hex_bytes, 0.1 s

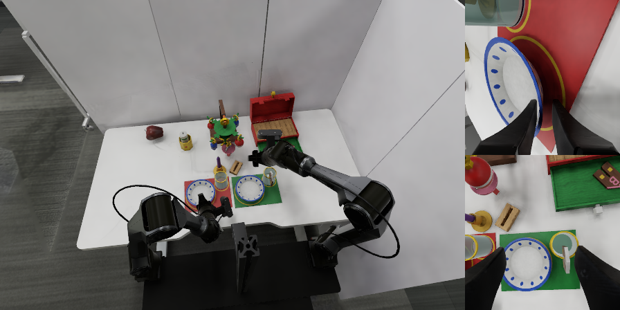R 108 782 494, -11 88 47, 99 8 7, 70. L -130 951 382, -26 72 65, 25 70 -67, 15. Camera 975, -1 84 55, 100 1 0

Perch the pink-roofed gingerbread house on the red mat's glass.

82783C8678047AA77B4A08058007A4800800800D7F
